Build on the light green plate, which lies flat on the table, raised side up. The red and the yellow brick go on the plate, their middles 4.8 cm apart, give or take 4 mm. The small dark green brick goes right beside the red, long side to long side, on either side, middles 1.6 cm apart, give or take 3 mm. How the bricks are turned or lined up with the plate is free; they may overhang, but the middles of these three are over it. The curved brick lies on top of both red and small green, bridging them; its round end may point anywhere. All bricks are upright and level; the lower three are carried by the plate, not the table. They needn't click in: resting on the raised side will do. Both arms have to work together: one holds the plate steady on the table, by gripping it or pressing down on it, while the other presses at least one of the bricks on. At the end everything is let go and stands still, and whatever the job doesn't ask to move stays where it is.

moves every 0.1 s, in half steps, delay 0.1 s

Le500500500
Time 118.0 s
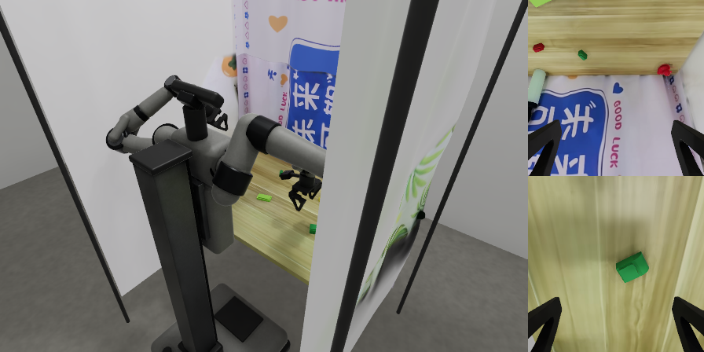C535 R537696484500600500563500578090e546609409 L452646549535583543424499565089e366641510

L501502502499500498500e501500502
L504504502496498498500e503502503
L508504506492498496500e502502506
L510500509492496494500e504502507
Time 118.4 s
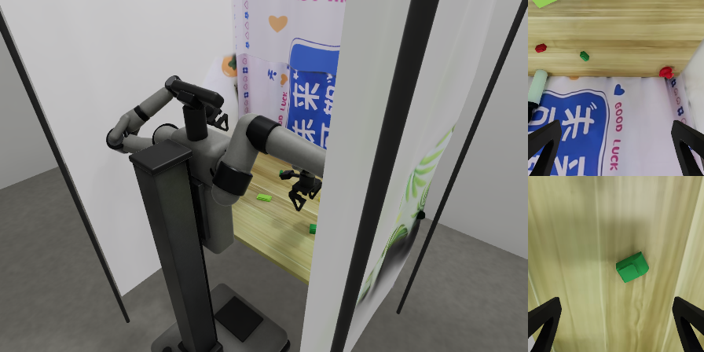C535 R537696484500600500563500578090e546609409 L452646549536584541423501564089e366641511

L513502510490494491500e504502507
L517502512487494490500e505504509
L520504515483494488500e506504513
L523500518483492486500e507502515
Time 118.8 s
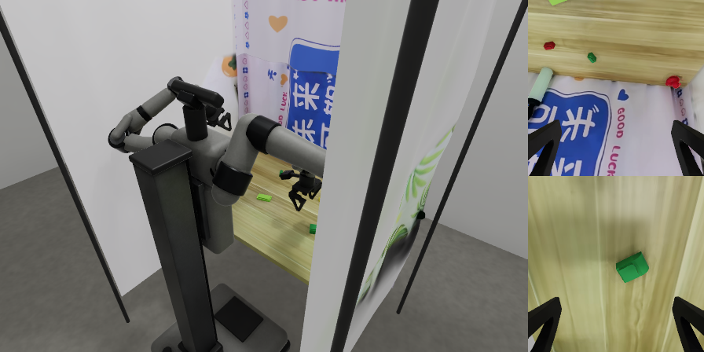C535 R537696484500600500563500578090e546609409 L456648551540586532422513561089e367641513

L525498521482490484500e507504515
L528500521482490484500e508504516
L532500523480490483500e510504518
L535500523477490482500e511504519
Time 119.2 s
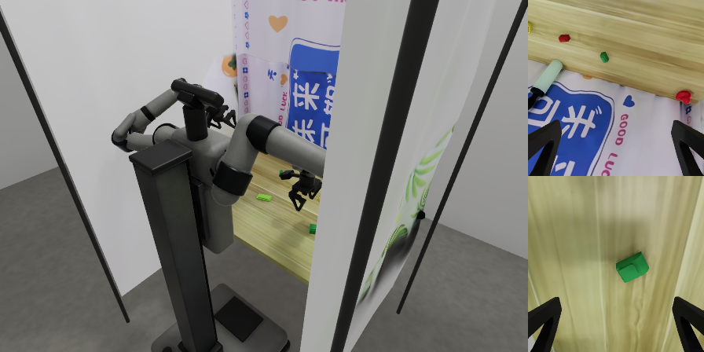C535 R537696484500600500563500578090e546609409 L462650554547585522420530552089e369642516

L536500525477488482500e512502521
L540498526476488481500e514502523
L543500527476488481500e514502523
L546500527476486481500e516502523
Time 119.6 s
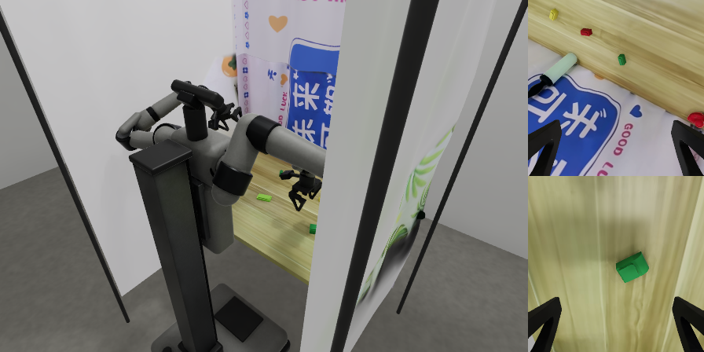C535 R537696484500600500563500578090e546609409 L469651558555583511421547540089e371642520

L549498527476486481500e516500523
L550502526475486482500e518500524
L551502527475486482500e519498523
L555502525477486482500e519498523
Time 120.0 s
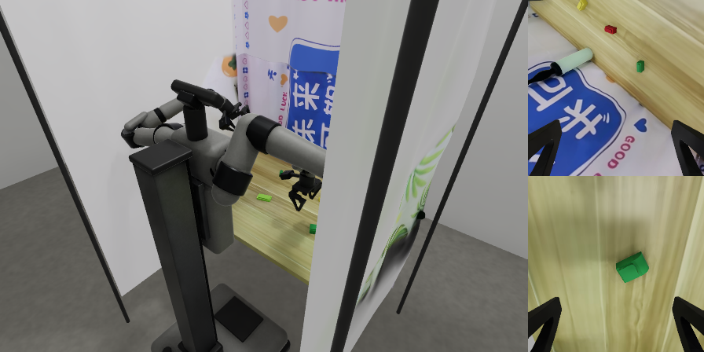C535 R537696484500600500563500578090e546609409 L481654562565576500425564520089e375643525

L555506525479484484500e519496523
L555508519479484484500e521496522
L554512518478486487500e521494522
L555514516480486488500e524492522
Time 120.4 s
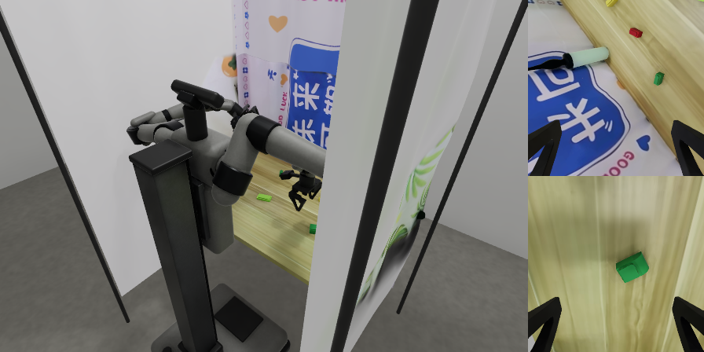C535 R537696484500600500563500578090e546609409 L492658565572569494431572500089e379642530

L556516514483484488500e524490522
L553518508484484490500e521490519
L551524502486486493500e523488518
L548528499488486495500e523488518
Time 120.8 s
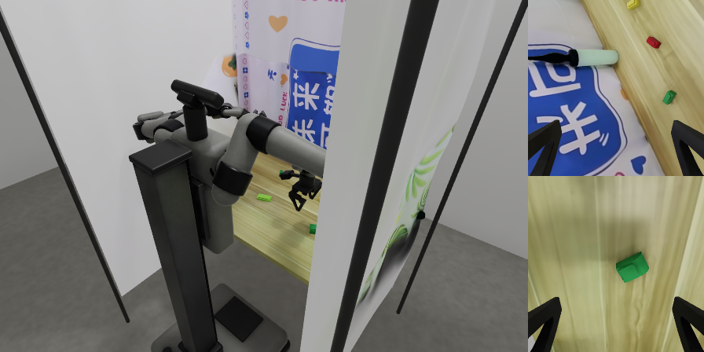C535 R537696484500600500563500578090e546609409 L502665566576564493436575482089e383640533

L545528494491486495500e523486515
L541530490493486498500e523484515
L537534485494488499500e523482515
L533534483497488500500e522480513
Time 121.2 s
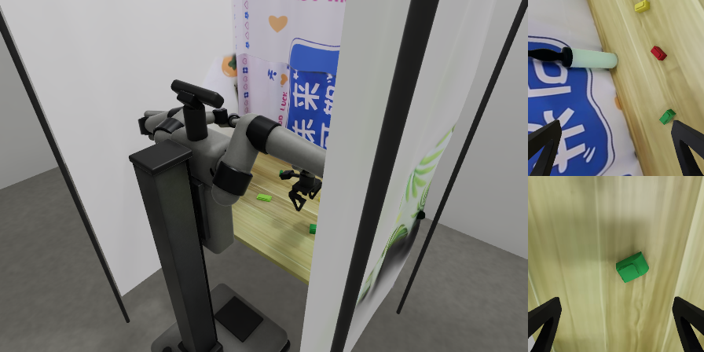C535 R537696484500600500563500578090e546609409 L509673563577563495438573471089e387637536

L526536481501488502500e520480512
L519536476503490503500e519478510
L512536474504492505500e519478507
L507538474507492505500e518478506
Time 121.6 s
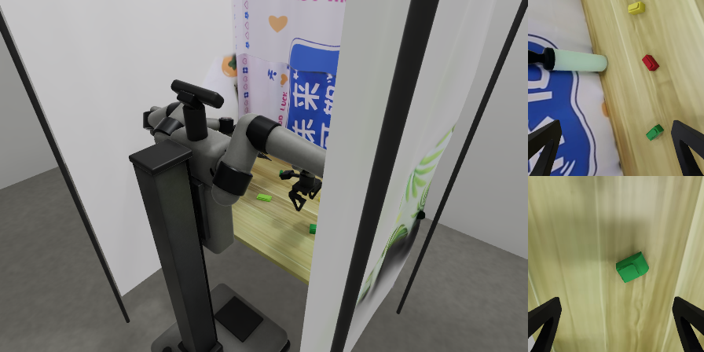C535 R537696484500600500563500578090e546609409 L513683557576565499439571465089e391634538

L501536473508492504500e518476506
L495536473511494504500e517476504
L490532475512496505500e514476504
L487530475514496504500e513476503
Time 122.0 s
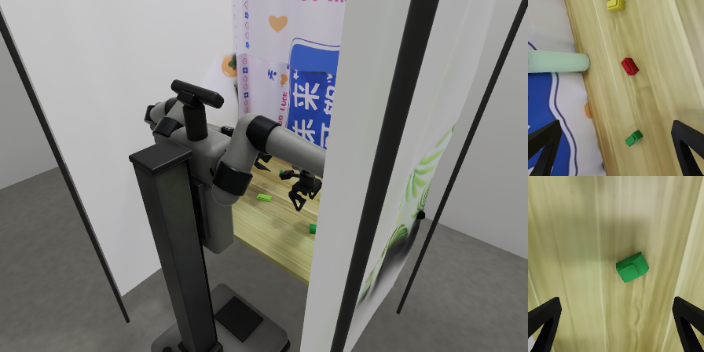C535 R537696484500600500563500578090e546609409 L512692550573569506437570465089e393629539

L481526474515498506500e511476501
L475526476515498506500e510476499
L473520481517500504500e510476499
L472520482517500504500e510478499
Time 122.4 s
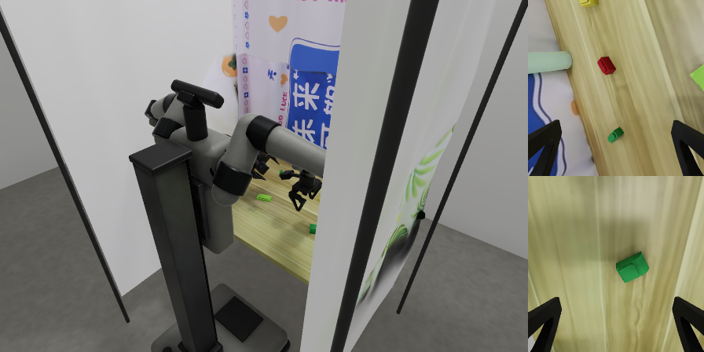C535 R537696484500600500563500578090e546609409 L506700544569571514434569470089e395625539

L472516485517502504500e507480499
L472512485517502504500e507480499
L469512487515502503500e506480498
L470510489515502503500e506482498
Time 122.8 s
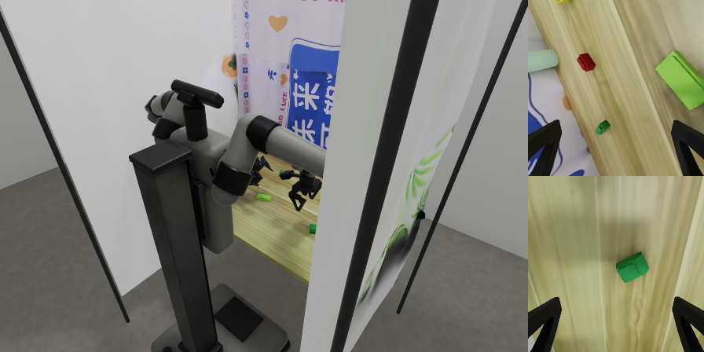C535 R537696484500600500563500578090e546609409 L499704539566572520431569478089e397621538

L471506493515504503500e504482499
L475504492514504501500e504484499
L478502495511504501500e503486497
L482502497510502502500e503488497
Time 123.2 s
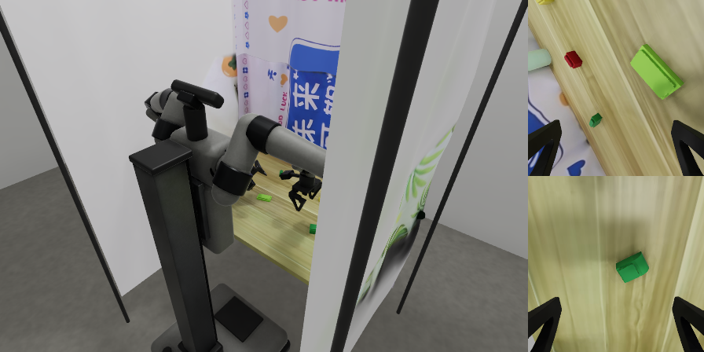C535 R537696484500600500563500578090e546609409 L492707536565572525429569485089e397618538

L485500497508502501500e502490499
L487500497508502501500e502492499
L492498499506502501500e502494499
L498498501e503496500
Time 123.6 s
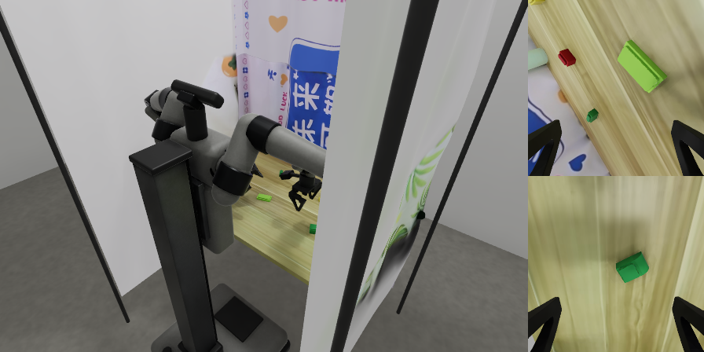C535 R537696484500600500563500578090e546609409 L488707535564572528428568489089e397616537

Le503498500
hold
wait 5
R499506524509514498500 L496524498502502499495
R498512548515528496500 L493550498502502499495
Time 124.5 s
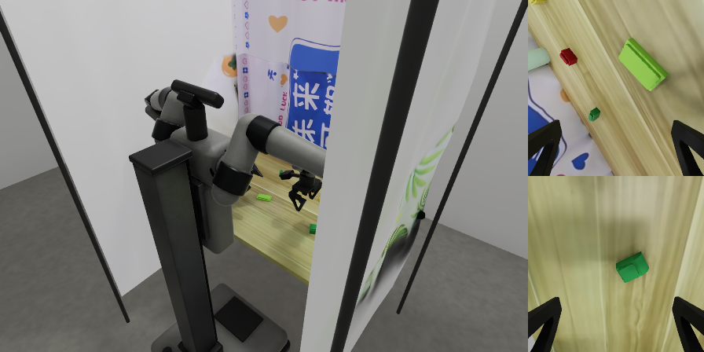C535 R538697485502600501566498575090e546612410 L489707536565570529429570491087e398617538

R490518563519534497495 L496552495501500502492
R482522562518532500495 L506536495498500501492
R485524557520534502492e508582540 L512512498499502498492
R483524558520534502495e499590537 L505502503502500499492
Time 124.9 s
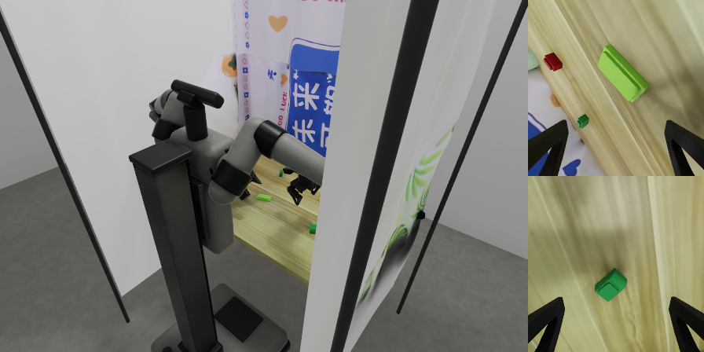C535 R537699498506599515582487556082e548626417 L488715536564570530428569492075e400621538

R492522559520534502494 L499502496500500500492
R490524560521534503500 L501500494499500498492
R479530554519532507495 L501502494497500500492
R476530556520532509500e450622531 L499502496498500501492
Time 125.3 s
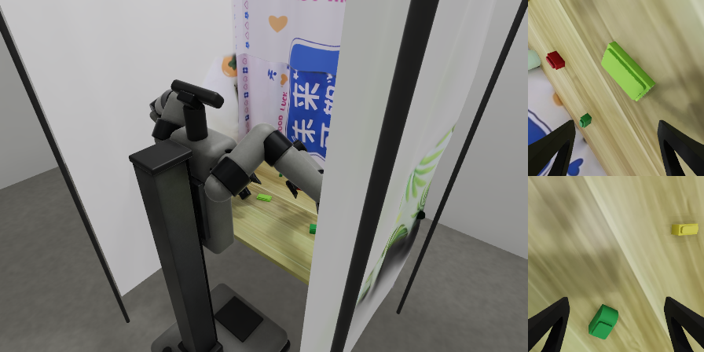C535 R538702510512595527592479532075e545647423 L488715536565570530428569492063e401622539

R480526558522532511495e444606533 L499502498500500500492
R489524559520532509500 L500500500500500500492
R488524557522532511495 L500500500500500500492
R485524560523532512500 L500500500500500500492
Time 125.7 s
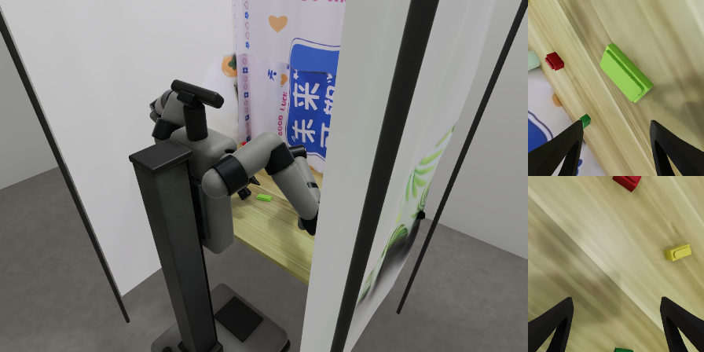C535 R536706522515591539598480508069e533667429 L488715536565570529428569492050e401622539

R487524560523532512495 L500500500500500500492
R490522563526530512500 L500500500500500500492
R494518562526530512495 L500500500500500500492
R496520558526530512500e404554535 L500500500500500500492
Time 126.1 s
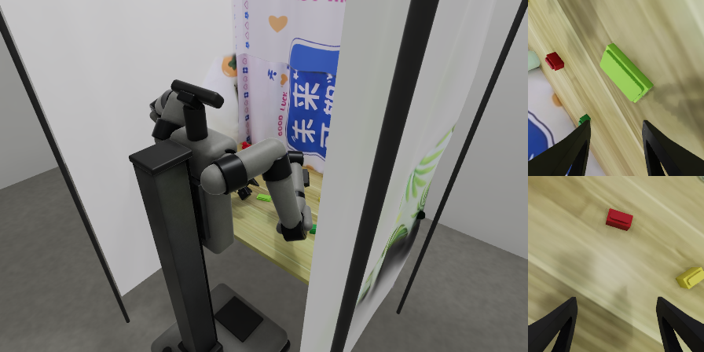C535 R535709532518585549598487487063e521678435 L488715536565570529428569492040e401622539

R497514537515520508500e425538526 L500500500500500500492
R484516531514514514500 L500500500500500500492
R496514532516514510500 L500500500500500500492
R498516533516516510500 L500500500500500500492
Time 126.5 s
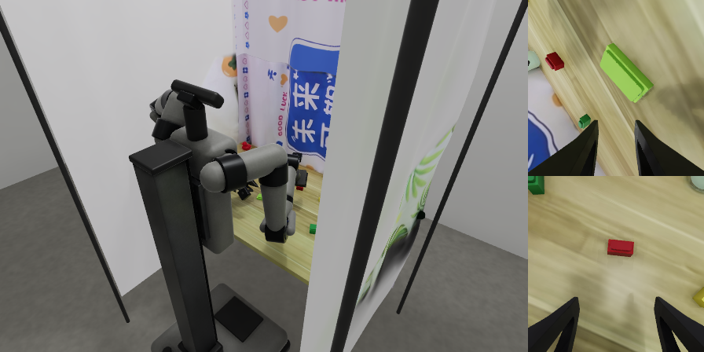C535 R534712541520580557596495472060e508685440 L488715536565570529428569492027e401622539

R498516520508512506500e447516518 L500500500500500500492
R504512515504508502500e459510519 L500500500500500500492
R496514514504502505500 L500500500500500500492
R499516511 L500500500500500500493
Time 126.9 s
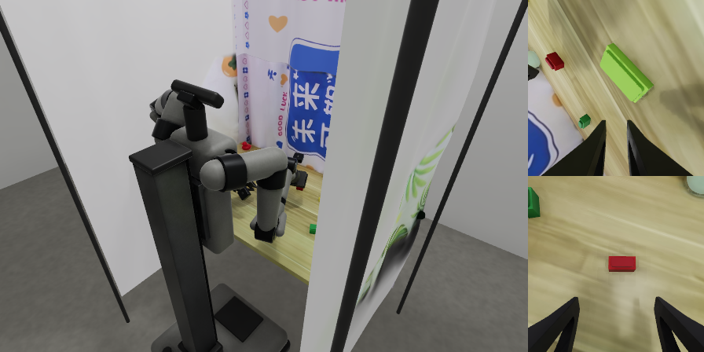C535 R535714545522577560594500466060e501687443 L488715536565570529428569492013e401622539

R502514509 L500500500500500500494
R504510507 L500500500500500500495
R503508510e486502512 L500500500500500500495e490504498
R505508509e485502513 Le490504498
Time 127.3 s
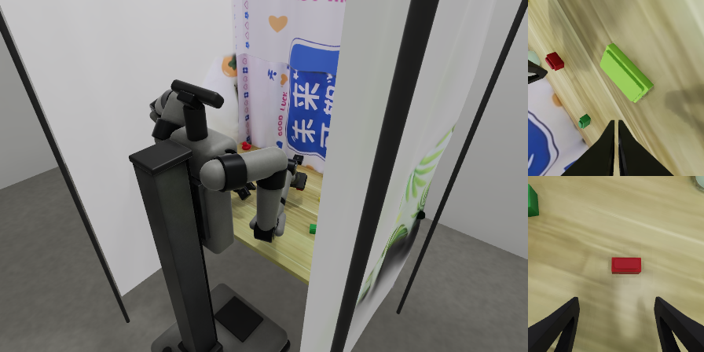C535 R536717546522577559594499466060e500687443 L489715536565570530429570492000e400622539

R498508510
R498508504
R500506503
hold
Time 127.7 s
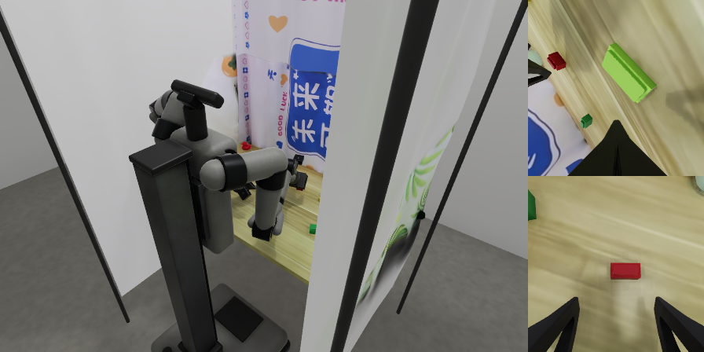C535 R536717547522577560594500465060e499687445 L489715536565570530429570492000e400623538

hold
hold
hold
hold
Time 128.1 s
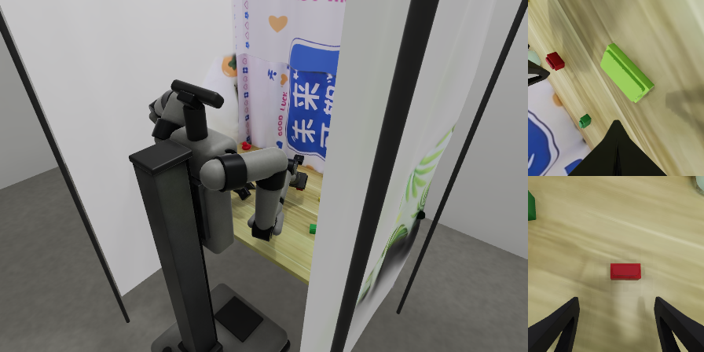C535 R536718547522577560594500465060e499687445 L488715536565570530429570492000e400623538

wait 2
R513508510
R527514519
R524506514
R514498520
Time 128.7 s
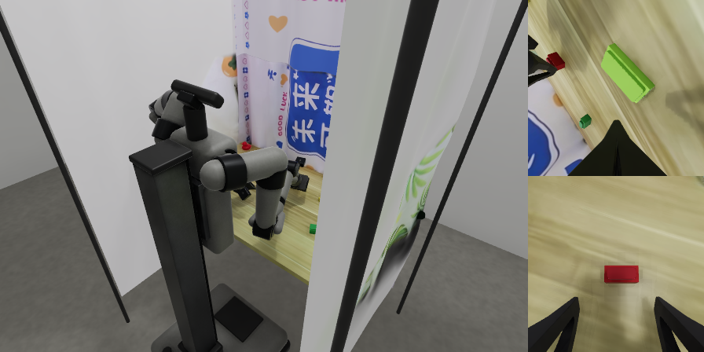C535 R539721548521578559594501465060e500687446 L489715536565570530429570492000e400623538

R507508520
R508516519
R507506512
R506500513502500499495
